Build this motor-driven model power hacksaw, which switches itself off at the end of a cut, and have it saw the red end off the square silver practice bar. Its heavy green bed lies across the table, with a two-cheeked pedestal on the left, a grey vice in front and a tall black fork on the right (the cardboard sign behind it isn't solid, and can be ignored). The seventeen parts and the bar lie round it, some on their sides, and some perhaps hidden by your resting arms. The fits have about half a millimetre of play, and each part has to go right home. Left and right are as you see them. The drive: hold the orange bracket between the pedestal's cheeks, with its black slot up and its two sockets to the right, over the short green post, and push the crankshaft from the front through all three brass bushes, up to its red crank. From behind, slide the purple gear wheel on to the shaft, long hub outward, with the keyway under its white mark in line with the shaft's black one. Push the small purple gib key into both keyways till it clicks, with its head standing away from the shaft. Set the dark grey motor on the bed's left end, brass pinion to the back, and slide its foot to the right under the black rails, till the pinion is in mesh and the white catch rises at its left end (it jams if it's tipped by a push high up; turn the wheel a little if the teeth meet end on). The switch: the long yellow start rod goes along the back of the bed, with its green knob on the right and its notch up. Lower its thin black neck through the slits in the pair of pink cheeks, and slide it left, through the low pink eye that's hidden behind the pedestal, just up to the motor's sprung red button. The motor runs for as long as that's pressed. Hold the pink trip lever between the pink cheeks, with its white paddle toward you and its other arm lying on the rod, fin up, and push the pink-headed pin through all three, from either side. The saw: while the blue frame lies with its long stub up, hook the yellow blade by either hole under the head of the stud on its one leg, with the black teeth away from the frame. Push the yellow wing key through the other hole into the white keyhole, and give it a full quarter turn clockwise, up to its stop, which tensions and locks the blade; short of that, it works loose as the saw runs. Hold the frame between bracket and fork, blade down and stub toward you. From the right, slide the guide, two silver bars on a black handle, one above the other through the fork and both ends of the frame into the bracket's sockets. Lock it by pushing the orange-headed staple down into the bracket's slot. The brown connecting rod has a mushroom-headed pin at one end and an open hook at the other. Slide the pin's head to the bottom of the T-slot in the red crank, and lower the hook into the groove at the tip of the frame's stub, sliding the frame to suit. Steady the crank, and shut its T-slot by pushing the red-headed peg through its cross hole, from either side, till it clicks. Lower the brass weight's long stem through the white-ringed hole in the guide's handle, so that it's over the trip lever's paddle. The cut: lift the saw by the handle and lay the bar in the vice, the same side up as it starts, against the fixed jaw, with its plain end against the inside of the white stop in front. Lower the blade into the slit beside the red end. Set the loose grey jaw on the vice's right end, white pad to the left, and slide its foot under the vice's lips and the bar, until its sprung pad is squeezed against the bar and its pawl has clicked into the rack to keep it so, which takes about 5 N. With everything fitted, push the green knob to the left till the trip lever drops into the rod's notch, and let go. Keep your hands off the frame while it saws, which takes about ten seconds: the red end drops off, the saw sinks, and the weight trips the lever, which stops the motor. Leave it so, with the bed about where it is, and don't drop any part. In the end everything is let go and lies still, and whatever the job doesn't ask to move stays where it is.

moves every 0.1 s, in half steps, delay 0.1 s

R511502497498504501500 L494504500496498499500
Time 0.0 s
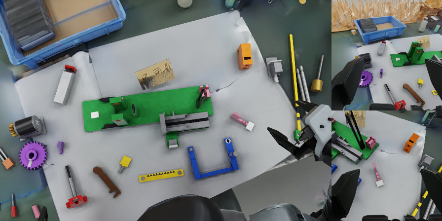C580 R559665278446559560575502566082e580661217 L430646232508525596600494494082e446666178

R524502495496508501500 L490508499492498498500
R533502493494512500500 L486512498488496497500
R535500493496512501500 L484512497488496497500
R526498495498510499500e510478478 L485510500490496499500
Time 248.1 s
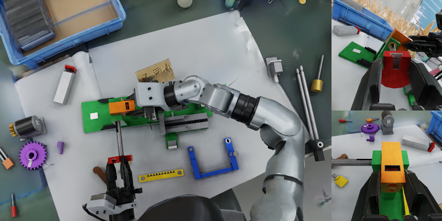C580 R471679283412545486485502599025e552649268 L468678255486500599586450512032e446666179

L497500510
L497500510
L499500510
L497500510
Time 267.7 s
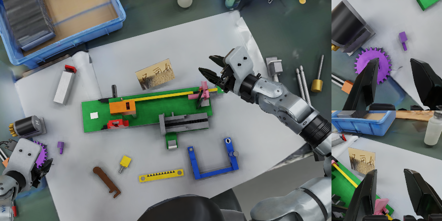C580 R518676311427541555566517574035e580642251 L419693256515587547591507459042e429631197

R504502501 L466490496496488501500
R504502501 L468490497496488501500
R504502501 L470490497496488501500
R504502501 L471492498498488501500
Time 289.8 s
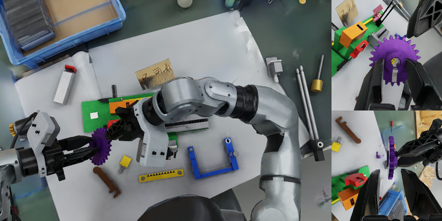C580 R469650262430564467431427503027e545637273 L461654260583548528553445435027e428633206

R491508495
R491508495
R491508495
R491508495
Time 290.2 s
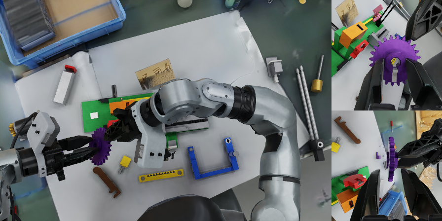C580 R468651261430564468431427503027e544637273 L461654260583548528553445435027e428633206

R493506496
R493506496
R493508496
R491508495
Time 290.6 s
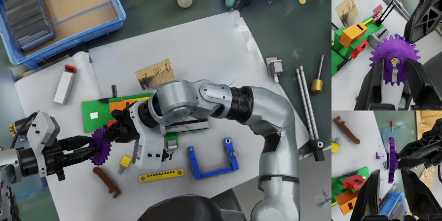C580 R467652261430564468431427503027e544637273 L461654260583548528553445435027e428633206

R491508495
R491508495
R491508495
R493506496
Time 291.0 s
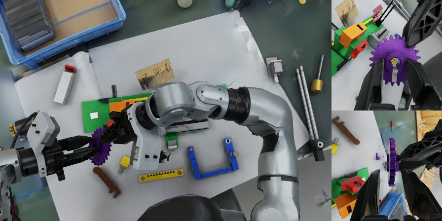C580 R466653261430564467431427503027e543638273 L461654260583548528553445435027e428633206

R495504496
R497502497
R497502497
R497502497
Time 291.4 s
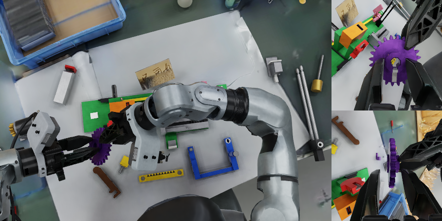C580 R466653260431564467431427504027e542638273 L461654260583548528553445435027e428633206

R497502497
R499502498
R499502498
R499502498
R497500497
R497500497
R499500498
R499500498
R499500498
R499500498
R499500498
R499500498
hold
hold
R499500498
hold
hold
hold
hold
hold
R498498499
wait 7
R500500500499500502473
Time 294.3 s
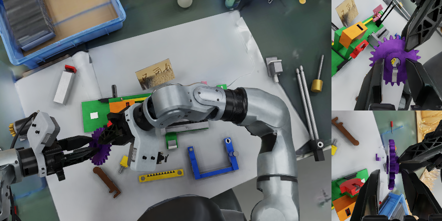C580 R465653260430564467431427504027e542638273 L461654260583548528553445435027e428633206

R500500500499500502473
R500500500502500501487
R502500501502500501494
R502502501500500500494
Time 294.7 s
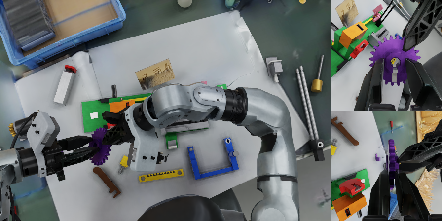C580 R465653260430564467432427504007e542638273 L461654260583548528553445435027e428633206

R500500500500500500494
R500500500
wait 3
L500502500500500500514
L500502500500500500513
L500500500500500500510
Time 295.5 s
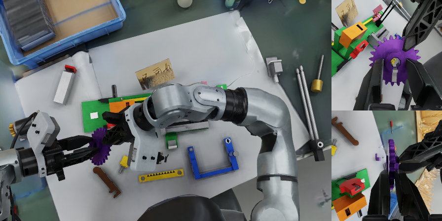C580 R465653260430564467431427504007e542638273 L461654260583548528553445435033e428633206

hold
hold
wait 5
R505498504495502503494 L490494497500500500540
R510496507490506505494 L481490494500500500540
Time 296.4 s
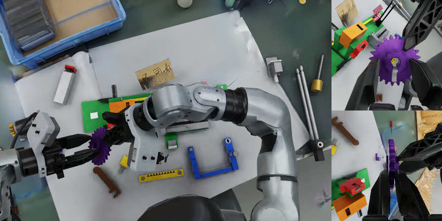C580 R465653260430564468431427504007e543639272 L461653260584547527552445435054e428633206

R512492510485508508494 L471488492499498502528
R509488507488506507494 L477494493499498502508
R509488507486508506494 L477492493
R510488509483510508494 L475490493
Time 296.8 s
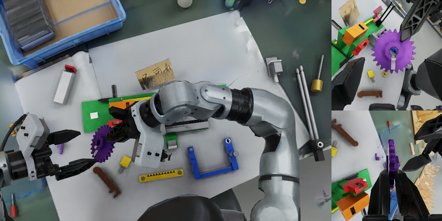C580 R467653262427560466434426511007e545640272 L457651259583548528553445435081e428632205

R513490512481512509494 L469490493501500502500
R513488512481510509494 L467492493
R517484513478512510494 L466494501509498511500
R518482516473514513494 L467496507517498520500
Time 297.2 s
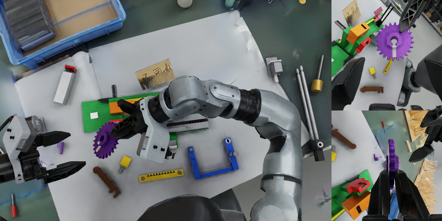C580 R469652264423554466438425522007e549642271 L453648258583548529553447434081e428631205

R518482516475514514494 L472496511519500520500
R518482516475514514494 L477496516521500523500
R520480516473516513494 L478498519522498523500
R518482516476514512494 L483498516521498521500e504486487
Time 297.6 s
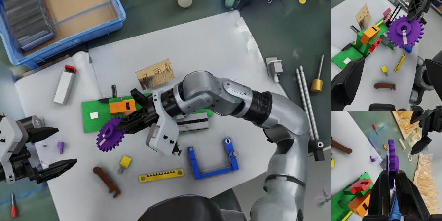C580 R473650267417543466445426539007e554644269 L448647260577553535559462429081e429630203

R518480516475514514494 L487498517523500521500
R522482517473516513494 L490500520523500521500
R520484516476514512494 L491506518518500518500
R518482516475514514494 L493502519520500518500
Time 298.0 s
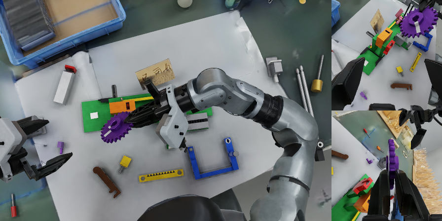C580 R476648270411533468454429554007e559646267 L445647263569558545564481426081e429627201

R520480518473516515494 L492498521524500519500
R520484516474514511494 L493496517522502519500
R520482516476514512494 L494492519524502519500
R522482517473514513494e520518481 L494492521526502520500
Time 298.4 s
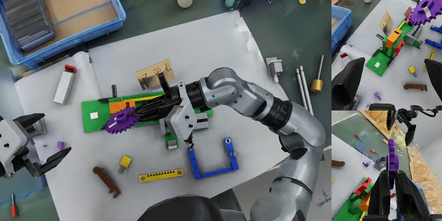C580 R480645273406522473465437569007e563648264 L443646267561559553565499424081e430626199

R522484517476514512494e518518482 L496494520522502517500
R522480517475514514494 L498492520524502517500
R522482519473516513494 L496492520524500519500
R520484516476514512494 L497494518522502517500
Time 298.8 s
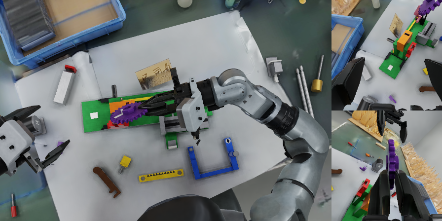C580 R483643276403511480477446581007e566651261 L442645270554557561564519426081e430625198

R520484516476514512494 L499494518522502517500
R524484517473516513494 L498494520524502519500
R522486517476514512494 L499496516520502518500
R522484517476514512494 L499496516522502519500
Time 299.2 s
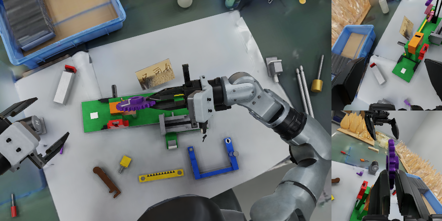C580 R486642279401504487487456589007e569652258 L443643273550554568561533428081e431624197

R524484519475514514494 L499494518525502522500
R521488514478512510494 L500496515522502519500
R519486514478512510494 L503494518524504519500
R519486514478512510494 L503492520527504522500
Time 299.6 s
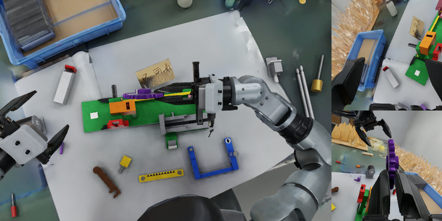C580 R490639283400495496498469595007e572652256 L443641276544548576555552435081e431623196

R516492511483508508494 L506490523532506526500
R507494504493504504494 L510490522534508526500
R504498501 L515490519535510525500
L518490518535512525500
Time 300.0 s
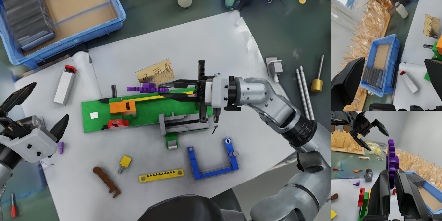C580 R492638284400492500502476597007e573652254 L444638281541538583543572446081e431624196

L520490516533514524500
L522490517533514524500
L523492515533514524500
L523492513533514524500
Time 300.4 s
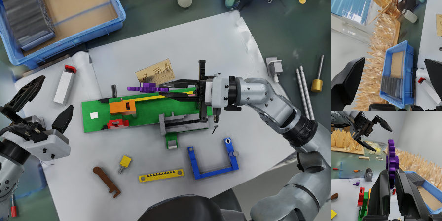C580 R492638284400492500502476597007e573652254 L448636283543527586530586458081e430626198

L526492510533518524500
L529494508531518523500
L519494506522512517500
L522494504521514514500
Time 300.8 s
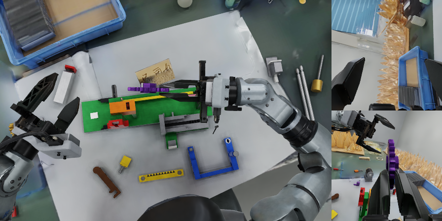C580 R492638284400492500502476597007e573652254 L452635285549517586515595473081e429630200

L526494503523518515500
L524494503519516514500
L525496501519516514500
L529496500521518514500
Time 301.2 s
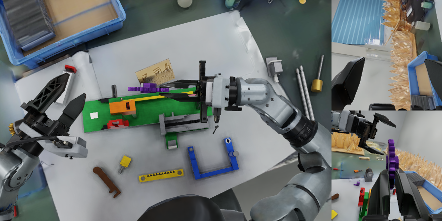C580 R492638284400492500502476597007e573652254 L456634286555511583505599484081e428633203

L527498499519518512500
L526500497519520514500
L530502496519522514500
L528502496516520511500
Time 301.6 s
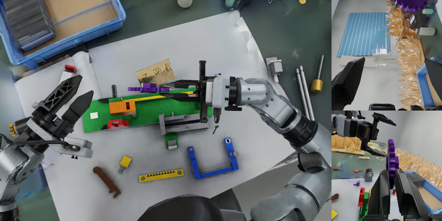C580 R492638284400492500502476597007e573652254 L461634286564505577497600495081e428637207

L529504494516522511500
L529504494514522510500
L529506492514524510500
L518504495509514507500
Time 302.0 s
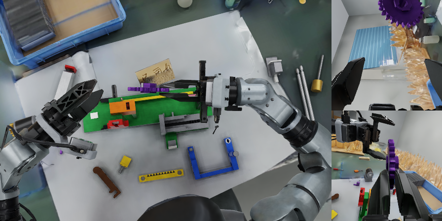C580 R492638284400492500502476597007e573652254 L466634285573503568491599506081e429640212

L516504494507514506500
L519504493507516506500
L521504492509518507500
L519508491507518506500
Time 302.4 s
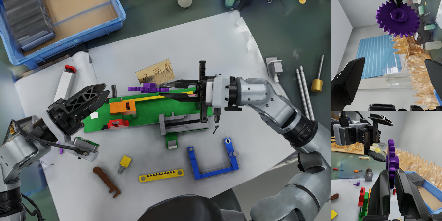C580 R492638284400492500502476597007e573652254 L470635284579503561487599512081e430642216

L517504492505514504500
L517504492505514504500
L515504492505514504500
L514502494504514501500
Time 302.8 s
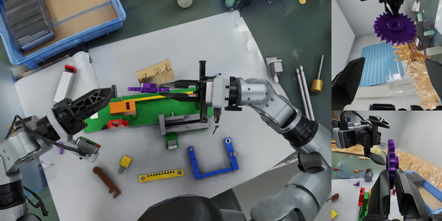C580 R492638284400492500502476597007e573652254 L472636283584504554486598516081e430643219

L512502493504512501500
L512504493504510501500
L512504493503510503500
L512500493503510503500
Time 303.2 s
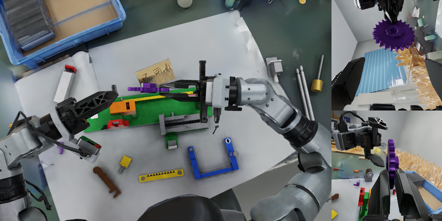C580 R492638284400492500502476597007e573652254 L474637283587504549486597518081e431643222

L512500493501510502500
L512502493502510501500
L512504493502510501500
L512504493502512501500
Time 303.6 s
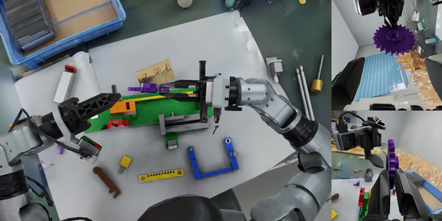C580 R492638284400492500502476597007e573652254 L475637282589504545485597520081e432643224

L512500495502512501500
L512502495501510502500e503490511
L510504493501510502500e502488507
L510510493499510502500
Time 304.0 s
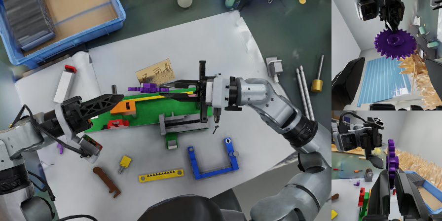C580 R492638284400492500502476597007e573652254 L476637281591504541486596523081e433643226

L510508495499508502500
L507504496
L507500496
L505500497
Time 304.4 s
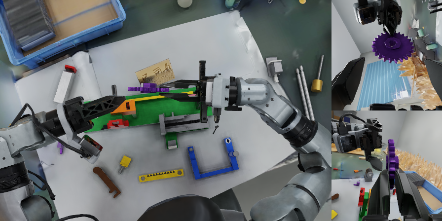C580 R492638284400492500502476597007e573652254 L477638281592505538485596523081e433642227

L505500497
L505500497
L507498498
L507498498
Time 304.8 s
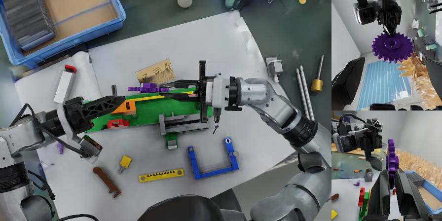C580 R492638284400492500502476597007e573652254 L477638281592505538485596523081e433642227

L507498498
L505500497
L505500497
L505500497
L505498497
L505498497
L505498497
L505498497
L505498497
L505498497
L504500499
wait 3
L504500501
L508500502
L510500503
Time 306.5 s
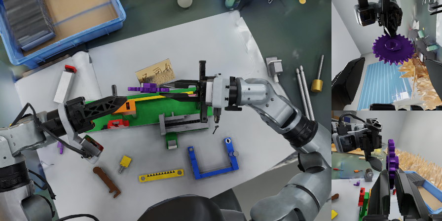C580 R492638284400492500502476597007e573652254 L478638281593505537485596523081e434642227

L512498501
L510498501
L510498503
L510498503
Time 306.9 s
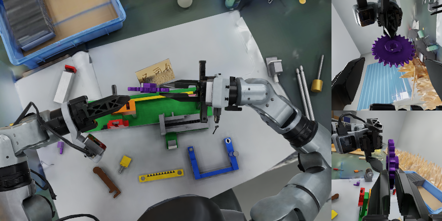C580 R492638284400492500502476597007e573652254 L479638281593505537485596523081e434642227

L510498501
L510498501e497490495
L510498501e497490497
L510502503
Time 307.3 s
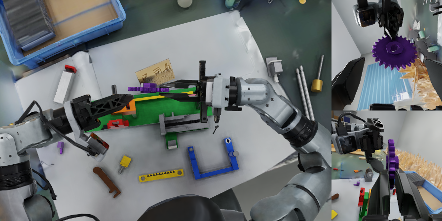C580 R492638284400492500502476597007e573652254 L481638282593505537485596524081e434642227

L510504503
L510500503
L510498503
L510498503
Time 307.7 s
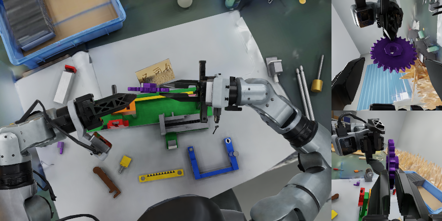C580 R492638284400492500502476597007e573652254 L482638282593506537485596523081e434641227

L510498503
L510498503
L510498503
L510498501
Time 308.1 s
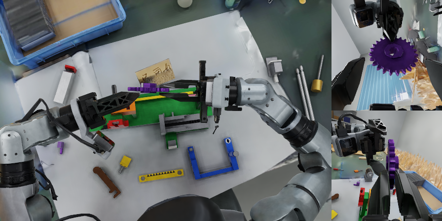C580 R492638284400492500502476597007e573652254 L483639283593506537485596523081e434642228

L512498501
L510496501
L510498503
L510498503
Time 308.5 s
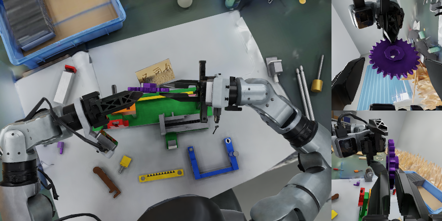C580 R492638284400492500502476597007e573652254 L485639283593506537485596523081e434642228

L510498503
L510498503
L510496503
L512496503
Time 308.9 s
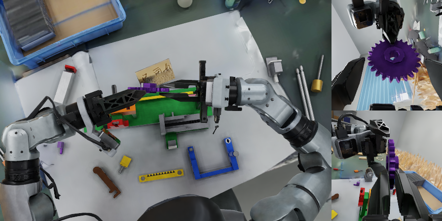C580 R492638284400492500502476597007e573652254 L486639284593506537485596523081e434642229

L510496501
L510498501
L510498501
L510498503
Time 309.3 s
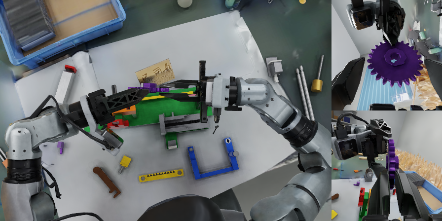C580 R492638284400492500502476597007e573652254 L487639284593506537485596523081e435642229

L510498503
L510498503
L510498503
L510496501
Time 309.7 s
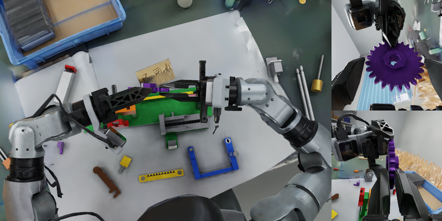C580 R492638284400492500502476597007e573652254 L489639285593506537485596523081e435642230

L506496500
L504496499
L502496499
hold
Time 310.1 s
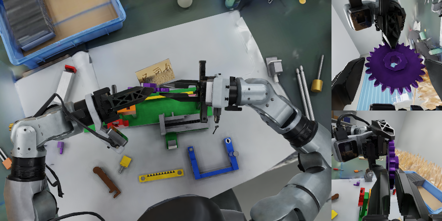C580 R492638284400492500502476597007e573652254 L489639285593506537485596523081e435643230

hold
hold
hold
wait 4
L499500502500498500460
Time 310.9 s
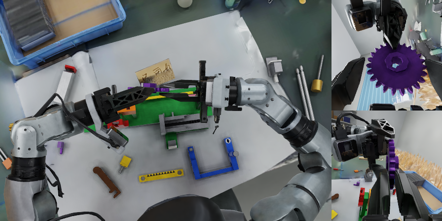C580 R492638284400492500502476597007e573652254 L489638285593505537485596523081e435643230

L500500500500498500460
L500500500500498500460
L499502502500500500460
L499502502500500500460
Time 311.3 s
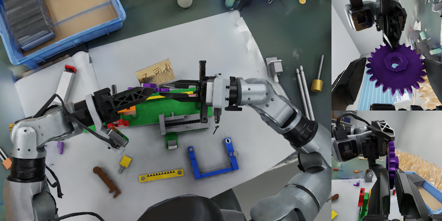C580 R492638284400491500502476597007e573652254 L489638285593506537485596524076e435642230

hold
hold
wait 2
R500500500500500500514
R500500500500500500512
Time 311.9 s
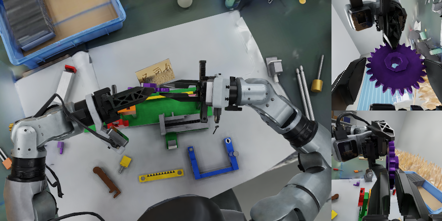C580 R492638284400492500502476597008e573652254 L489638285593506537485596523076e435642230

R501500498500500500509
hold
hold
hold
